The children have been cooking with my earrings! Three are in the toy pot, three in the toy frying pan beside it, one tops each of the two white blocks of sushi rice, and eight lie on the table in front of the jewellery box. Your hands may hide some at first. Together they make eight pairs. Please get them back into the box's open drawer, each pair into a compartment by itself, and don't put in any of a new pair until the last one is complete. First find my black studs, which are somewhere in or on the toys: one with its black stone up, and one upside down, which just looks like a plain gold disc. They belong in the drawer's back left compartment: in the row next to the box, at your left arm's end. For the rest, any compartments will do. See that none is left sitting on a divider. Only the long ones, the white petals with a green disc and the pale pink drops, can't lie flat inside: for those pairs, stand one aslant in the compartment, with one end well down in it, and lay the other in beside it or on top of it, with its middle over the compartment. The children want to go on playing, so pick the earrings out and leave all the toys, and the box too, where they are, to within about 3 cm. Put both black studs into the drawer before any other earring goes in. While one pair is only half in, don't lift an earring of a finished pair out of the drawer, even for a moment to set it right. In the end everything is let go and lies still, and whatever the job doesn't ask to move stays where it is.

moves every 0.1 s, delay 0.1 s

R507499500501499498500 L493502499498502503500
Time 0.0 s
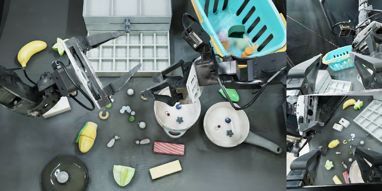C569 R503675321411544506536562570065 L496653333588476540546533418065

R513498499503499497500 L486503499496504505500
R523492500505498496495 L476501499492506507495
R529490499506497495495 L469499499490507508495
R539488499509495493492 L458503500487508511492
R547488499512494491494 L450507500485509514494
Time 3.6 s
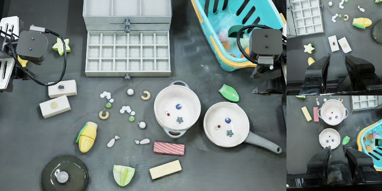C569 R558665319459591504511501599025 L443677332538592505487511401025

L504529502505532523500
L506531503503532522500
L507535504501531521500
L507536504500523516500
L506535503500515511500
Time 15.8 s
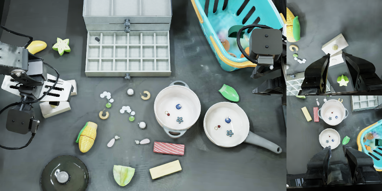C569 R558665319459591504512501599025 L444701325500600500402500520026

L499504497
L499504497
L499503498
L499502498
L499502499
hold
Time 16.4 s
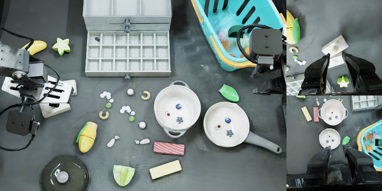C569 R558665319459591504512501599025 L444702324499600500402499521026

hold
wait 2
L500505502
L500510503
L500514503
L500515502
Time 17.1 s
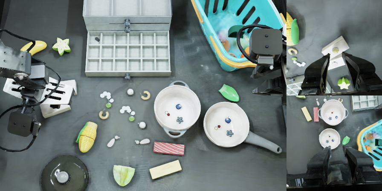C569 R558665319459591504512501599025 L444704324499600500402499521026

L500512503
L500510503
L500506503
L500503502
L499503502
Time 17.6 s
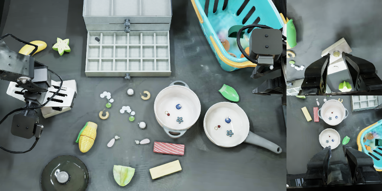C569 R558665319459591504512501599025 L445708324499600500402499521027

L499503502
L499503502
L499503502
L499503502
L499503502
L499503502
L499503502
L499503502
L499503502
L499503502
L499503502
L499503502500500500483
L499503502500500500483
L498502502500500500489
L497502502500499501494
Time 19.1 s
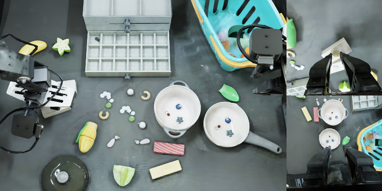C569 R558665319459591504512501599025 L445708324500600500402500521016

L498502502500499501494
L498502502500500501494
L501496502500500500504
L503490503500499499500
L501485502
L501481502500499500500
L503485503
L504490503
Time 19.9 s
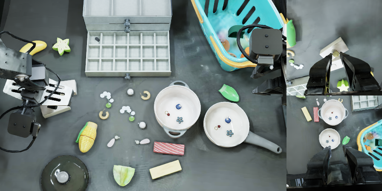C569 R558665319459591504512501599025 L443705324497600500402497521016

L505493503
L506494503
L506494503
L506494503
L504495502
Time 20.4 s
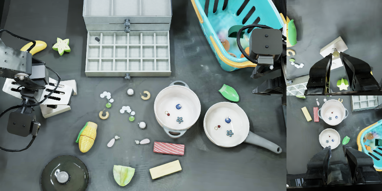C569 R558665319459591504512501599025 L443704324497600500402497521016

L502497502
L501499501
hold
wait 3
L505499509
L508498517501499500500
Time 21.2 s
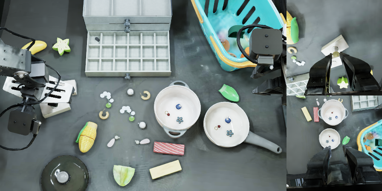C569 R558665319459591504512501599025 L444703325499600500402499521016

L515498533504496501500
L520497543506493503500
L525496555511487504500
L528495562516481505500
L529495563518480504500
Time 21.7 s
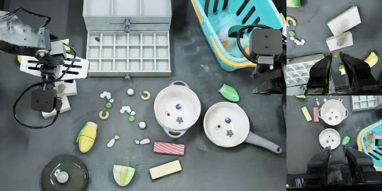C569 R558665319459591504512501599025 L454700342497599510400496508016

L530494562518482503500
L527495557514487502500
L524497552510491501500
L517506541505495501500
L513513532503497501500
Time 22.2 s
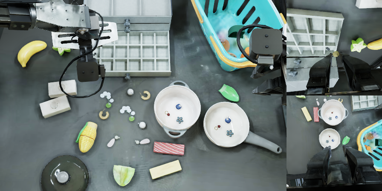C569 R558665319459591504512501599025 L466698366490595529401495484016

L507516519
L504516510
L502512504
L501508502
L500504500
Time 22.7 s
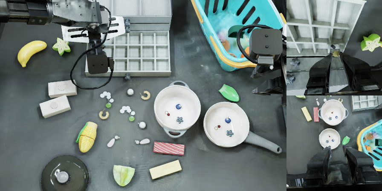C569 R558665319459591504512501599025 L469704373489594531402494482016

L499502500
L499502500500500500514
L499502500500500500505
L498502500
L498502500
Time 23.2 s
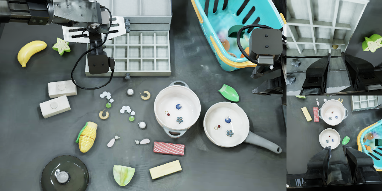C569 R558665319459591504512501599025 L470704373489594531402495482022

L498501499
L498501499
hold
hold
hold
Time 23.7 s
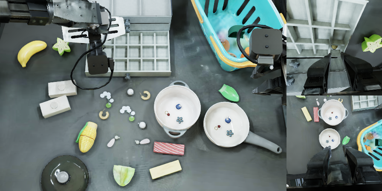C569 R558665319459591504512501599025 L469705373489594531402494482021

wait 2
R500509500501498498500 L498491496
R500517499502496497500 L495482492
R500533498505488493500 L486475480500495496500
R501545496507480488500 L479473469500492492500
R502547496508472484500 L473476459499482486500
R502543496509468482500 L470479456499474480500
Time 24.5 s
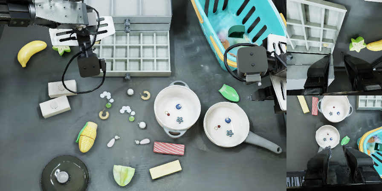C569 R558675319467594504494494600025 L462698366491595530404499472021

R502539496507466481500 L473483461497470477500
R503537495506465481500 L477487466496469477500
R503541496503466482500 L481489471494468477500
R501544495502466483500 L483490472493468477500
R500543496500476488500 L484491474491467478500
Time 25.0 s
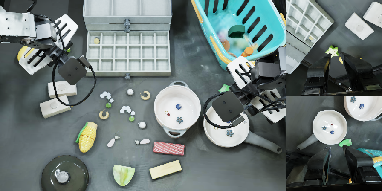C569 R558693318494600503441494581025 L450692352510596525435525428021

R501541495500485492500 L484492474489467478500
R503532497500493496500 L484491473488468478500
R505526497500496497500 L483491473487468479500
R505515498 L479490469485468480500
R505507499 L476489466483469480500
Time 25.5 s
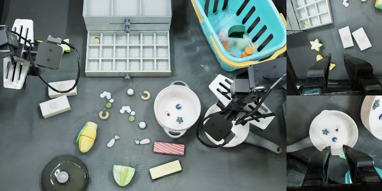C569 R557707317502600502428500569025 L441688341531593520492523403021

R506503499 L474488463485476484500
R505502499 L472489463488482489500
R505502499 L477491468492490494500
R505501499 L481494475495495497500
R504501499 L489498487
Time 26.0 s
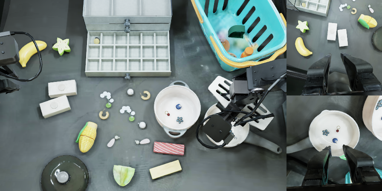C569 R557708317502600502427500569025 L430682327545588515529501404021

R503500499 L496500495
R502500499 L499502499
L501502499
L501502499
L501502499
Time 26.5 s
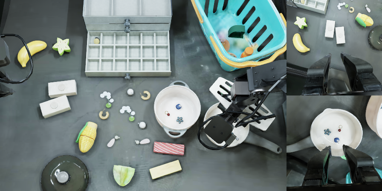C569 R558708317503600502427501568025 L427681325546587514531499405021

L501502499
hold
hold
hold
hold
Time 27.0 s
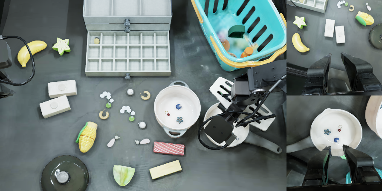C569 R558708317503600502427501568025 L427682325545588514530500405021

hold
hold
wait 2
R499509499
R499519498
R500522498
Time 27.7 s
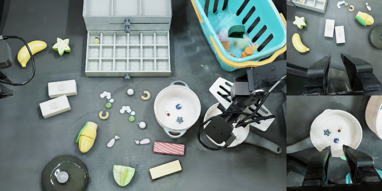C569 R558710317502600502427500568025 L428682325545588514530500405021

R501520499
R501515500
R501512500
R502508500
R501505500
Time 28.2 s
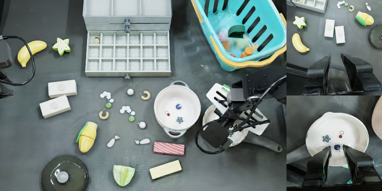C569 R557716316502600502426500567025 L428682325545588514530500405021

R502505500
R502504500
R502504500
R502504500
R502504500
R502504500
R502504500
R502504500
R502504500
R502504500
R502504501
R502504500
R502504500
R502504501499501499475
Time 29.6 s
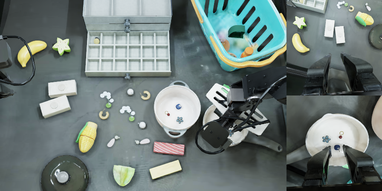C569 R557716316502600502426500567025 L428682325545588514530500405021

R502504501499501499475
R503504501500501499488
R503504501500501499488
R503504501500501499488
R499497501
R497491501500501501490
